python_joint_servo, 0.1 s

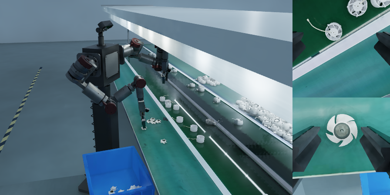R joints 139 -100 -100 -78 5 119 6, 334 -136 30, 9 5 -99, 46 -89 0, 51. L joints 34 47 -65 -114 -81 130 -69, 319 469 182, 1 0 -100, 0 -100 0, 83. Camera 934 -1742 871, -32 88 -34, 94 34 0
right.servo_j([2.420, -1.752, -1.742, -1.355, 0.083, 2.076, 0.102])
right.gripper.move(0.051)
left.servo_j([0.600, 0.814, -1.138, -1.989, -1.407, 2.273, -1.206])
left.gripper.move(0.083)

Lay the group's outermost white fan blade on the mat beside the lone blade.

right.servo_j([2.408, -1.748, -1.752, -1.341, 0.085, 2.050, 0.105])
right.gripper.move(0.052)
